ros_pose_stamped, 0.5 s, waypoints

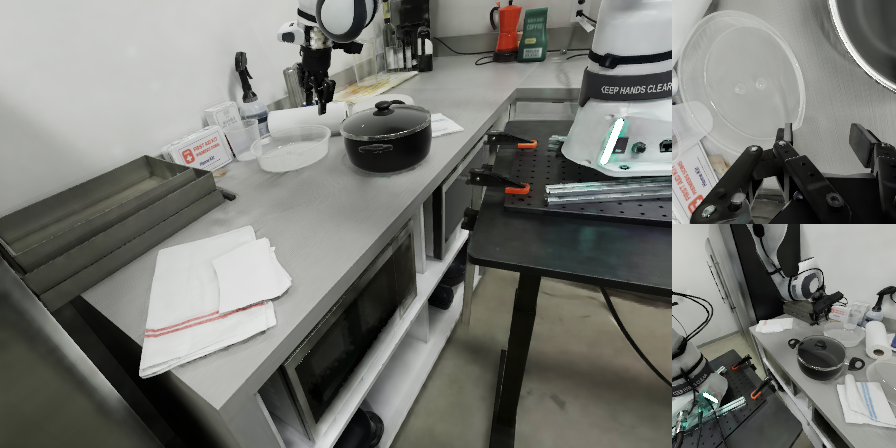R 645 -110 182, 31 -13 -94, -84 43 -33, 55. Camera 117 724 439, 46 -71 -54, -88 -44 -17
pose: {position: {x: 0.6447, y: -0.1103, z: 0.1817}, orientation: {x: -0.515, y: 0.841, z: -0.136, w: 0.100}}
gripper: {position: 0.0547}

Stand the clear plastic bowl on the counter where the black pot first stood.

pose: {position: {x: 0.6964, y: -0.1280, z: 0.0400}, orientation: {x: -0.529, y: 0.831, z: -0.145, w: 0.092}}
gripper: {position: 0.0548}
